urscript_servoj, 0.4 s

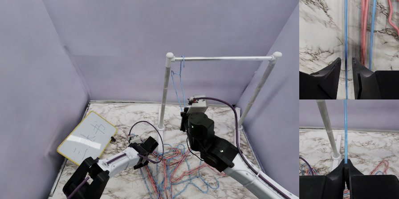R joints 45 83 86 -18 41 9, 373 -85 369, 98 5 -20, 5 -100 1, 3. L joints -39 102 64 -40 -22 -61, 288 124 34, 39 18 -90, 41 -91 -1, 23. Camera -47 62 896, 69 1 -72, 3 -100 1
servoj([0.7843, 1.4462, 1.5052, -0.3158, 0.7210, 0.1615]) # right
rq_move(247) # right
servoj([-0.6743, 1.7735, 1.1157, -0.7017, -0.3921, -1.0615]) # left
rq_move(188) # left

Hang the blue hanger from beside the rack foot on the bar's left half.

servoj([0.7850, 1.4395, 1.4989, -0.3075, 0.7307, 0.1613]) # right
rq_move(255) # right
rq_move(191) # left
